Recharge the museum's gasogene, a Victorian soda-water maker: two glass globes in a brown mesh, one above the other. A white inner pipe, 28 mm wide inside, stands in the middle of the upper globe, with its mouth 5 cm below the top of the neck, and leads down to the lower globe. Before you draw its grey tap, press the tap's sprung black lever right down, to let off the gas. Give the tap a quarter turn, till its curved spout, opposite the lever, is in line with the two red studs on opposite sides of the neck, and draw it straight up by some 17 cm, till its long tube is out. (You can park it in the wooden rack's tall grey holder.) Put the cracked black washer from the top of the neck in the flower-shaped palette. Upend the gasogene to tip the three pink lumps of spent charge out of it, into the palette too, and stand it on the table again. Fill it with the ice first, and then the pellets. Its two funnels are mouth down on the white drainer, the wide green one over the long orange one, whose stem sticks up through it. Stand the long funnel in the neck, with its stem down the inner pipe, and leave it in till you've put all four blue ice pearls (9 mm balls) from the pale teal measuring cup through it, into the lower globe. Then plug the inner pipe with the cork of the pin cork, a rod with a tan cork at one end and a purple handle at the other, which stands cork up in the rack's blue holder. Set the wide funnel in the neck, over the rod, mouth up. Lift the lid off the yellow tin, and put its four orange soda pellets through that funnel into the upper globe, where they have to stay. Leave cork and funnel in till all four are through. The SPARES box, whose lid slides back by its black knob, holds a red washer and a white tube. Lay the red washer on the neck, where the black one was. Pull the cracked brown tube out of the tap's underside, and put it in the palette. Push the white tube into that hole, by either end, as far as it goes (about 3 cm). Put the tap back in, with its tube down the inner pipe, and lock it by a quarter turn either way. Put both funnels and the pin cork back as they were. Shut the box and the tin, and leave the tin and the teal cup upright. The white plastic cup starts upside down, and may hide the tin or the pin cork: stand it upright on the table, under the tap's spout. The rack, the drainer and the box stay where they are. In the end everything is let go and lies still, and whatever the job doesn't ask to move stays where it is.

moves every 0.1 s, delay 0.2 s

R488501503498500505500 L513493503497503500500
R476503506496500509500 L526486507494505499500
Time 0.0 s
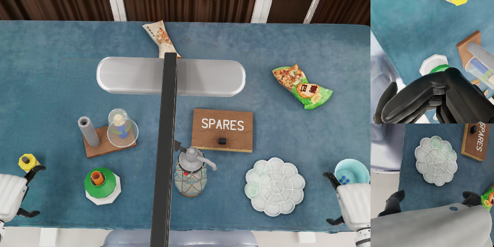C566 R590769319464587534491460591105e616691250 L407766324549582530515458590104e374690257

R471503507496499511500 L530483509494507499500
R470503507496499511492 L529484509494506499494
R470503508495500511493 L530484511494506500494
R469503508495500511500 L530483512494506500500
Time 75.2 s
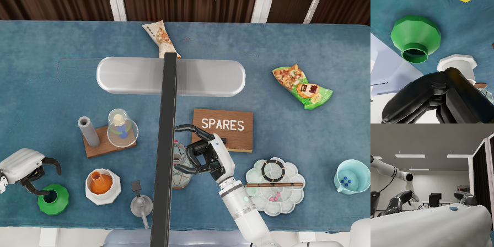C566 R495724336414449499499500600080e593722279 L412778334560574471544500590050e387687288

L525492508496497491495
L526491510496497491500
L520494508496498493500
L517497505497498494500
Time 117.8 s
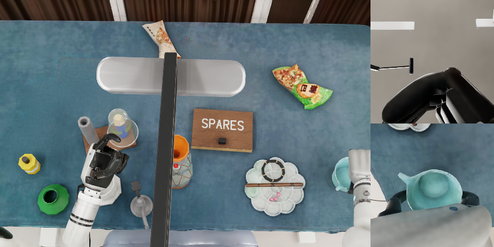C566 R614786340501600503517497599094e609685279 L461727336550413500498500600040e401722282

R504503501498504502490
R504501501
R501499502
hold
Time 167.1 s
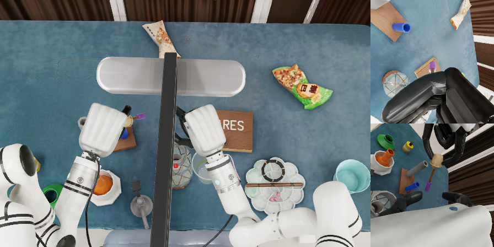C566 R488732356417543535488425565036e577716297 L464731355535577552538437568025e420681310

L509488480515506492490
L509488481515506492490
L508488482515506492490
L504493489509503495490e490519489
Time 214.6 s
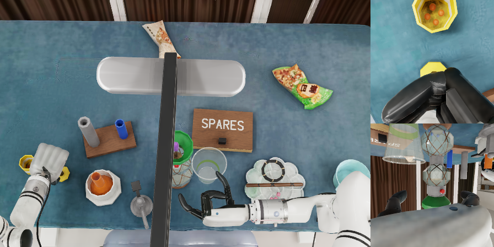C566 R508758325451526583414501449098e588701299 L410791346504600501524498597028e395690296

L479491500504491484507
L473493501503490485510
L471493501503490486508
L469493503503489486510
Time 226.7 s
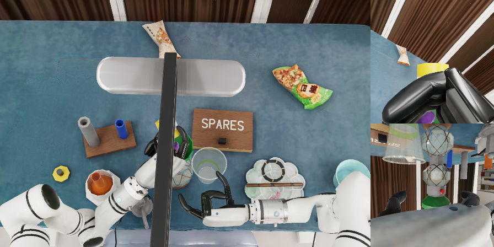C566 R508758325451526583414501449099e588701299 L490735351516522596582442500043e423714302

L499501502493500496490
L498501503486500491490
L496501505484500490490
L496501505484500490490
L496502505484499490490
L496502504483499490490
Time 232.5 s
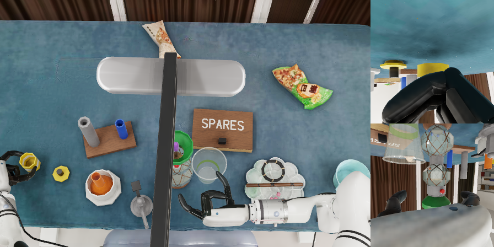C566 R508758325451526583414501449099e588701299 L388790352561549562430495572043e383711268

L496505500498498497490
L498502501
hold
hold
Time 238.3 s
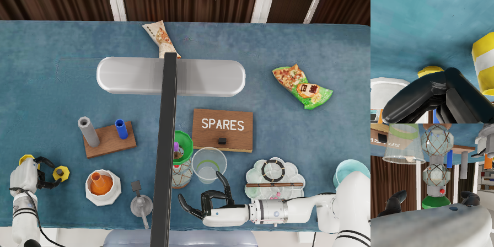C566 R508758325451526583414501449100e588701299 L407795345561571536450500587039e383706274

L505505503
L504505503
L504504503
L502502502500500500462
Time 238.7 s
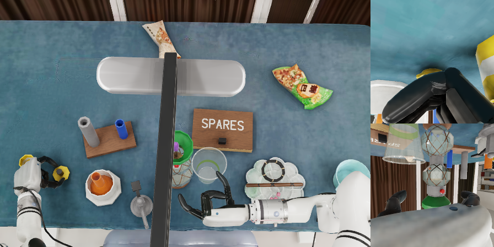C566 R508758325451526583414501449100e588701299 L408797346561571536450500587039e385708275

L501501501500500500462
L500500500500499500490
L500500500500500500490
L500500500500500500490
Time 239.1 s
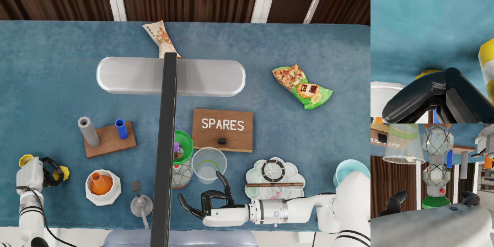C566 R508758325451526583414501449100e588701299 L409798347561571536450500586015e386709275

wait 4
L500492500
L500485500
L487472505498495499490
L476464509495491499490
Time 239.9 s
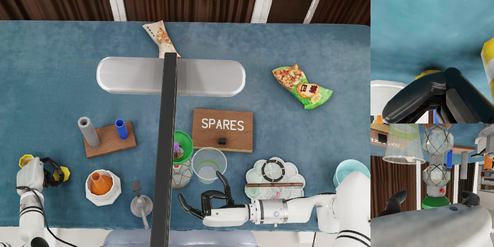C566 R508758325451526583414501449100e588701299 L410797346561571535450500587015e385707275

L466461511498488500490
L462463511500487501490
L468482507501490501490
L478496507503494501490
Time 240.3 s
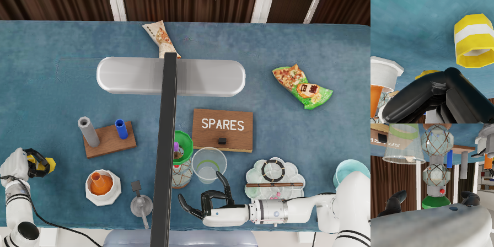C566 R508758325451526583414501449100e588701299 L400784349557572539439505579014e381696277

L486505502502496500490
L490505502
L492504502501498500490
L493503501
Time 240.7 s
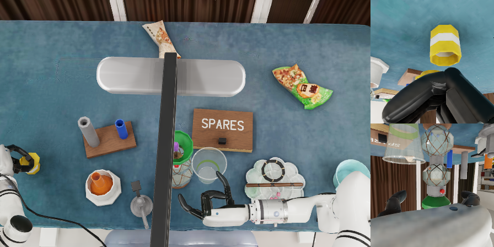C566 R508758325451526583414501449100e588701299 L391782352552572546432502574014e380693277

L494503501502498500490
L493502502
L494503501501499500490
L495502501501499500490
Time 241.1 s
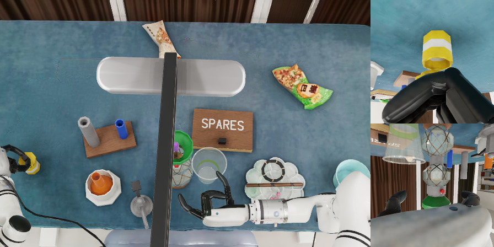C566 R508758325451526583414501449100e588701299 L388783352551571548431501572014e381695276

L498501500
hold
hold
hold
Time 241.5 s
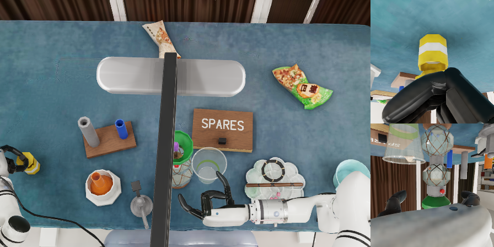C566 R508758325451526583414501449100e588701299 L387783353550571550430500571014e381696276

L500503500
L500506500499500499490
L500505500
L500504500
L500505501
L501507501
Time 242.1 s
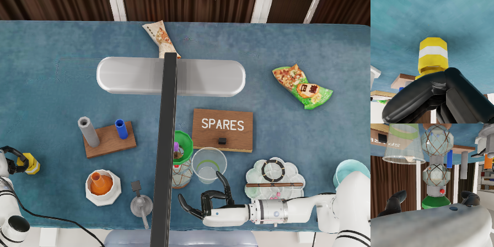C566 R508758325451526583414501449100e588701299 L386785352551571549430501571014e381697276

L501508500
L501505499
L501502499
hold
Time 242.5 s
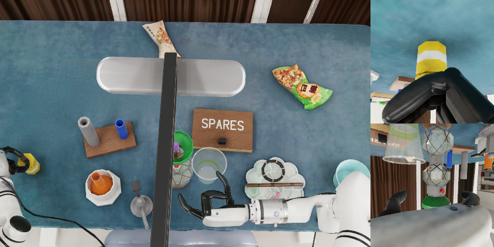C566 R508758325451526583414501449100e588700299 L386787353551571549430501571014e381698276

hold
R494490508 L500501500500500500525
R487479516 L500501500500500500525
R485474520 L500501500500500500514
R490483513 L500500500500500500505
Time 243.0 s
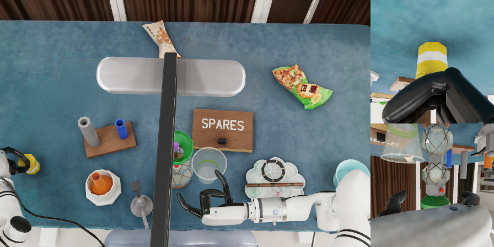C566 R507756327451527583414500449100e587699300 L387787353551571549430501571021e381699276

R492488511500499500500 L497496497
R492489511 L495493494
R492488512 L493491494
R494491509 L494492495
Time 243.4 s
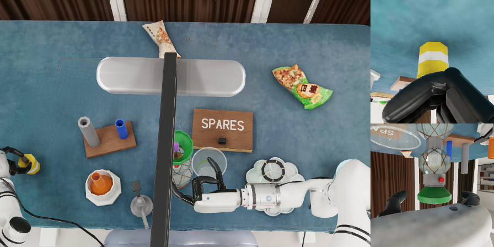C566 R502749332450527582415500448100e585693303 L386787352551571549430501571028e381698275

R495493507 L494493497
R496494506 L495495497
R496495505 L496496498
R497495505 L497496498
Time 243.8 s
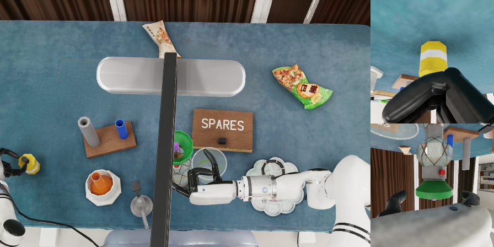C566 R500746336450527582415500448100e583690304 L384784350551571549430501571028e379695273

R497495505 L497496498
R497495505 L497496498
R498496504 L497497498
R499497503 L498498499
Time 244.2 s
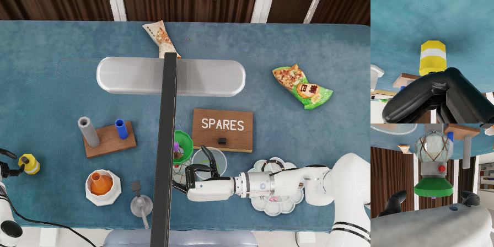C566 R499744337450527582415500448100e582689305 L383783349551571549430501571028e379694273

R500499502
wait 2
R496501506
R493502511499501499500
R493501508
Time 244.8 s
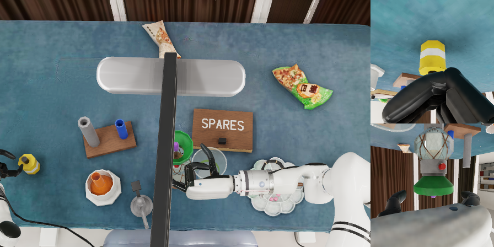C566 R498744339450527582415500448100e582689305 L383782349551571549430501571028e378693272

R495501507
R495503506
R495502506
R495502505
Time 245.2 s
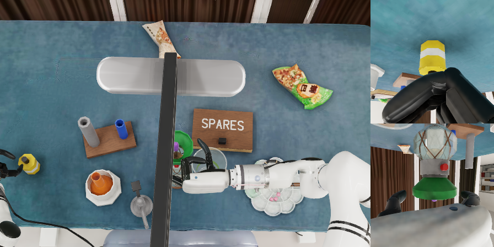C566 R496744342451528583414501449100e580689306 L383782349551571549430501571028e378693272

R496501505
R496501504
R496501504
R497501503
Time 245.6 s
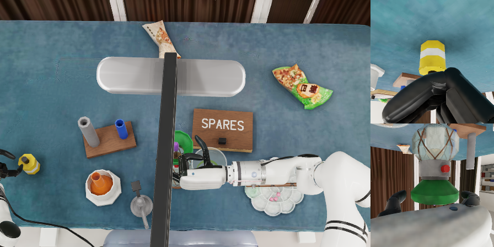C566 R495745345451528583414501449100e578691306 L383782349551571549430501571028e378693272

R498500501500500500468
R499500500500500500468
R499500500500500500487
R500500500500500500491
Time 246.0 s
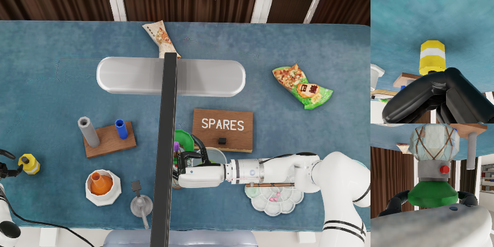C566 R494746346451528583414501449086e577691307 L383782349551571549430501571028e378693272

R500500500500500500491
R500500500500500500491
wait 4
R500495500 L510489498504503499500
R500489500 L520479495508507498500
R500487500 L522475494510508499500
R500478500 L526470493512509498505
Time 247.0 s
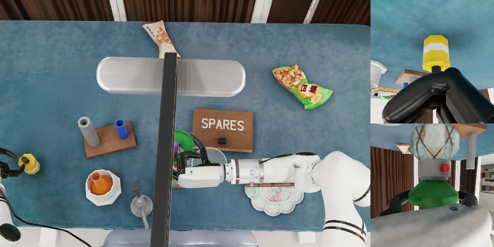C566 R494744345451528582414501449085e577690307 L386779349554568550432499573028e378693270

R500468500 L533465492514511497505
R500462502 L535465491514512498508
R500464501 L537465491515512498507
R500476500497501502490 L533470492513510498509
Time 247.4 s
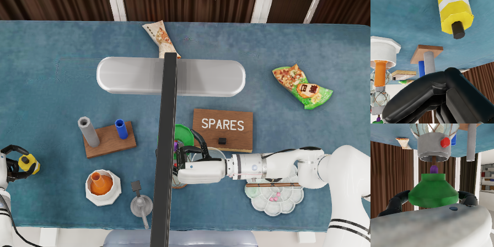C566 R494734345451528582414500449085e579681306 L399767345564556553443488582031e375692264

R500488500494501504490 L530477493510508498507
R500494499493500505490 L528479494510507498505
R500496500496500503490 L517486496506504498500
R499497500494500504490 L517487495506504498507
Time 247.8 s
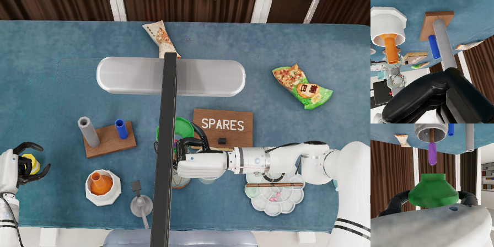C566 R494726346450531581414495449085e580675305 L412755342573545552455475586037e375694259

R498496499490500506490 L523481495508506499507
R499495499490501507490 L529478494509507498505
R500497500494501504490 L518486496506504498500
R499498499493500504490 L518487495506504499507
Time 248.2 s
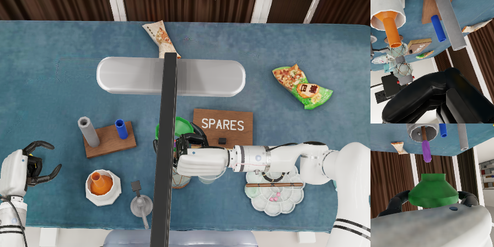C566 R493724345448536578414483451085e580677305 L421748340578538550461467586040e375696258

R497497498490500506490 L524482494508506499507
R498497499490501507490 L529478494510507498505
R499498500494501505490 L518486496506504498500
R498498499493500505490 L519486496506505498507
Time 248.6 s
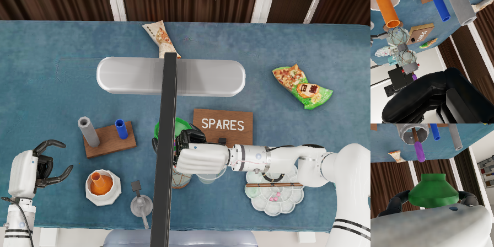C566 R493723345446541573416471454085e580679306 L430741338583531547467459585044e376699258

R497498499491500506490 L524481495508506498507
R498498499490501507490 L529477494510507498505
R499499499493501505490 L519485496506505499500
R498498499493501505490 L519485496507505499506
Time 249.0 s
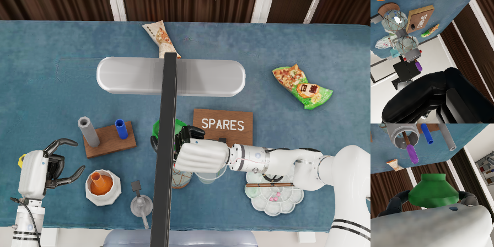C566 R492723345443545569418460459085e580682306 L439734335587524543472451583047e377702259

R497498498490500506490 L524480495509506498506
R496498497489500507490 L529477494510508497500
R498499498494501504490 L518486496506505499500
R498499498492501505490 L518486497508505499500
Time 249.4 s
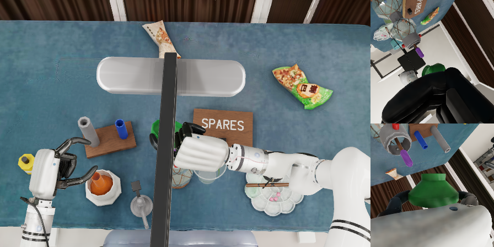C566 R491722345440549563422449465085e580684306 L448727333591518538478443579050e379705261

R496499498489501507490 L525480496511507498500
R496499498490501507490 L525481496510507498500
R496499497488501508490 L523485499511508497500
R495499497485501510490 L524488500514510497500
